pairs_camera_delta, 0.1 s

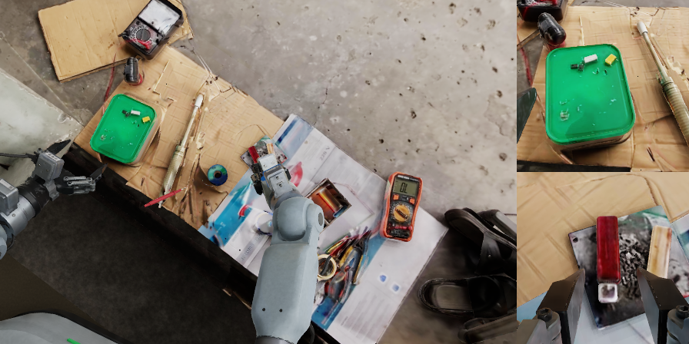R 8 -18 1166, -24 -39 89, 91 -41 7, 37. L -379 -46 992, 42 -58 70, 86 51 -10, 101. Camera 1198, 0 -19 -98

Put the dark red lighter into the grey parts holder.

R: position x=+0 y=+3 z=+1 rotation rx=-0.1 ry=-0.1 rz=+0.1 grip=-1
